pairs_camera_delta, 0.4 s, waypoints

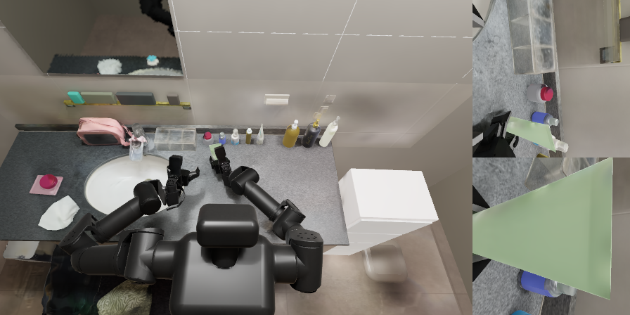R -106 0 1374, -34 -41 85, 93 -31 21, 39. L -229 39 1186, 10 -46 88, 99 13 -5, 100. Camera 1235, 2 -48 -87

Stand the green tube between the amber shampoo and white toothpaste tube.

R: position x=+2 y=-2 z=-3 rotation rx=+0.4 ry=+0.6 rz=-0.6 grip=-17 | L: position x=+0 y=+0 z=+0 rotation rx=-0.1 ry=+0.0 rz=+0.0 grip=+1
